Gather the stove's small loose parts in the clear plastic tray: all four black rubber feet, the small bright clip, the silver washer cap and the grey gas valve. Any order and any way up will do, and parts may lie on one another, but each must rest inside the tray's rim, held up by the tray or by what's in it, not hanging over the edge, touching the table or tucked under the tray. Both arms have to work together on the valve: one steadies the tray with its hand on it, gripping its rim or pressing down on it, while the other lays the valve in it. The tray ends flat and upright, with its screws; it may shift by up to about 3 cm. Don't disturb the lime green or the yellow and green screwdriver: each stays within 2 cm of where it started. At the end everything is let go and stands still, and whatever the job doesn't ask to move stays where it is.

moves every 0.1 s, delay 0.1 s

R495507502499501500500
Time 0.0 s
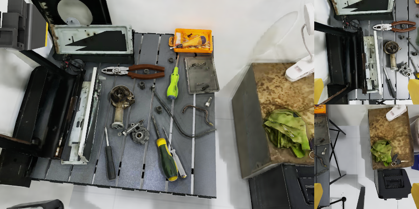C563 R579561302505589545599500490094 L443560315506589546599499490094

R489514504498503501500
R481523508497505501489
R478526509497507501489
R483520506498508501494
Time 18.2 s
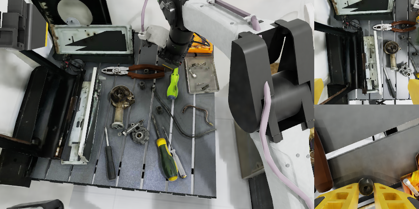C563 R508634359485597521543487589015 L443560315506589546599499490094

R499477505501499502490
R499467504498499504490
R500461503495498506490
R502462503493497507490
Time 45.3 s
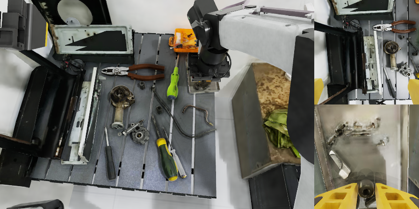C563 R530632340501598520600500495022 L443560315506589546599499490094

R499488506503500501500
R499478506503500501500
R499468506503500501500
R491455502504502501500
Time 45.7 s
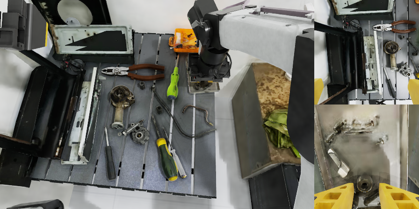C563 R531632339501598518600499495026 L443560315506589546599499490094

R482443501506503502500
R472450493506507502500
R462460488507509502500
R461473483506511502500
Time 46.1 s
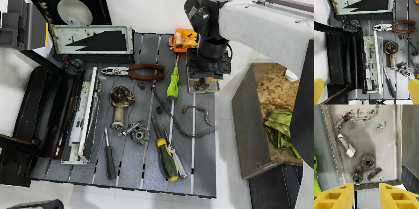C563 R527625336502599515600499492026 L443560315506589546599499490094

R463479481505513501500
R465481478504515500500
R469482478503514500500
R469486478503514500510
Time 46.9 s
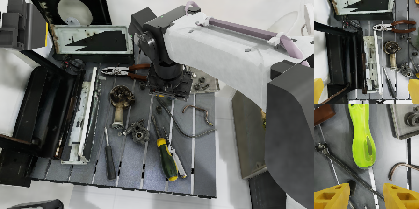C563 R506623322505599513596499473035 L443560315506589546599499490094

R486497493503507499500
R488499494503505499500
R490500494502504498500
R492502494502503498500
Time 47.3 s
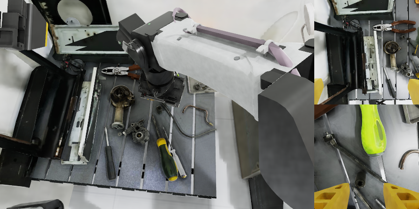C563 R502623319505599514595500468035 L443560315506589546599499490094

R492503495502503498500
R492503495502502498500
R492504495502502498500
R494503496501501498500
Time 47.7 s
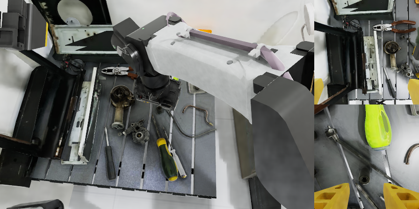C563 R500624318505599514594500466035 L443560315506589546599499490094

R496502497501501498500
R498501498
R498500498
R497499498
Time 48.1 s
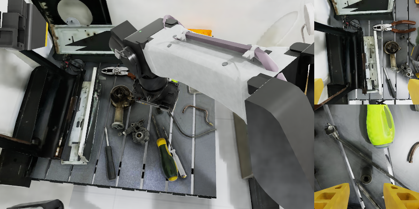C563 R499625317505599513594500465035 L443560315506589546599499490094

R497499498
R498500498
hold
hold
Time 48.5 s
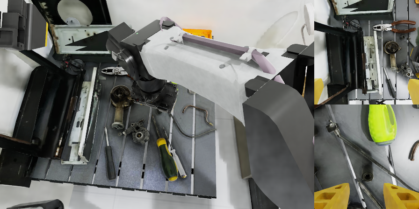C563 R498625317506599514594499465035 L443560315506589546599499490094

hold
hold
hold
R500506499
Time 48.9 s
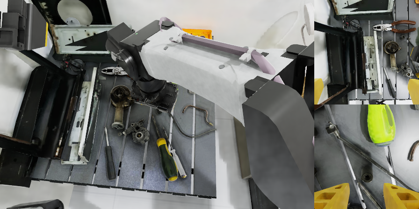C563 R498625317507599515594499465035 L443560315506589546599499490094

R501511499500500499500
R501513499
R501510499
R501508500
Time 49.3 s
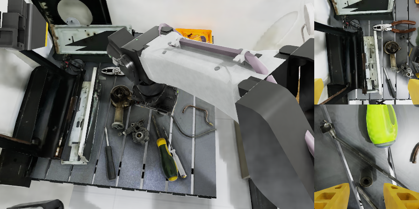C563 R499628316507599515594498465035 L443560315506589546599499490094

R500507501
R500509501
R500510500
R501510500
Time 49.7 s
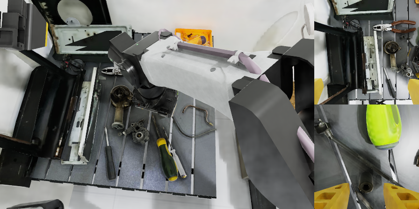C563 R499630317507599515594498465035 L443560315506589546599499490094

R500506500
R500503500
hold
hold
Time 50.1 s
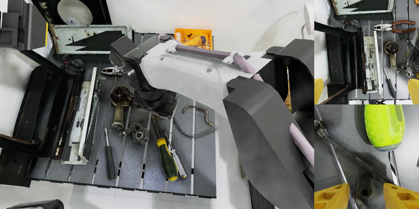C563 R499632316508599515594498465035 L443560315506589546599499490094

hold
R500500501501500500473
R500500500501500500473
R500500500500500500487
R500499500500500500494
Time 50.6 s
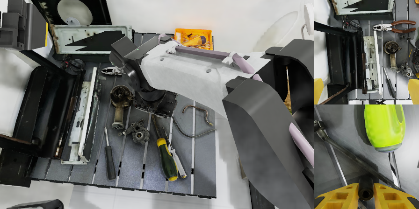C563 R499633316508599515594498465015 L443560315506589546599499490094

R500499500500500500494
R500499500500500500494
R498494503501500501490
R495488505503500502490
R496479505503500502490
R496470505502500502490
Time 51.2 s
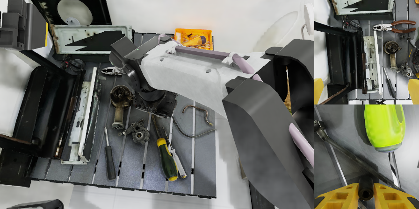C563 R499633316508598515594498465015 L443560315506589546599499490094

R497456507503500503490
R496445511505500505490
R504448517506494505490
R512452523507488506490
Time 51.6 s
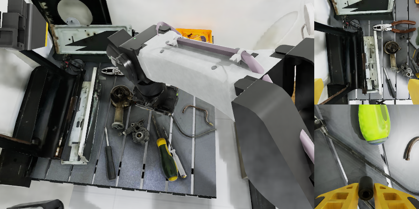C563 R500627315511599512593494465015 L443560315506589546599499490094

R525466525505482504490
R536477526502478503490
R527484517501481502490
R526487516501479502490
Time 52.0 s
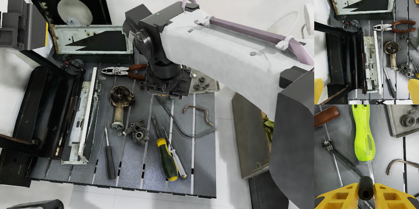C563 R506619322507598516597497476015 L443560315506589546599499490094

R527487518501477502490
R532486523501474503490
R536486528502473503490
R523486520502478503490
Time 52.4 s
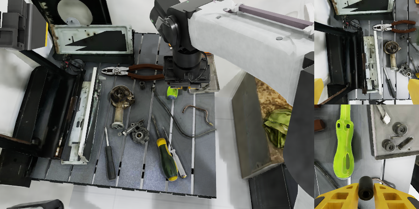C563 R518620328505599515600496497015 L443560315506589546599499490094

R521486520503477503490
R524485523503476504490
R518485521503481504490
R522487524504480504490
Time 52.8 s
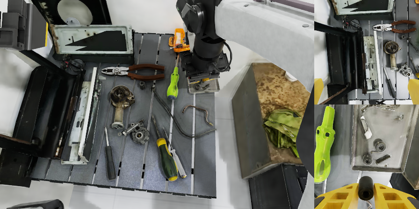C563 R527619333502599514599496516015 L443560315506589546599499490094

R522492524503477503490
R520504520501479503490
R517512517501483503490
R510515511500487503490
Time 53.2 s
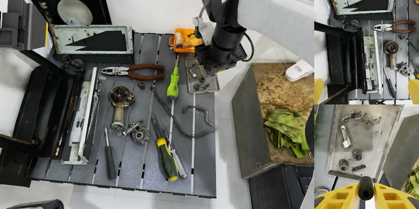C563 R535620339499599515595496532015 L443560315506589546599499490094

R504515506500491503490
R503516502499494503490
R502516499498497503490
R503514499498498503490
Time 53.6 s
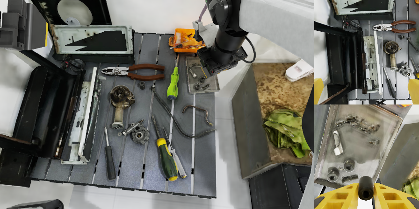C563 R536625341497599516592496540015 L443560315506589546599499490094

R503512500499499503490
R503511500499499503490
R502511500499499503490
R503511500499499503490
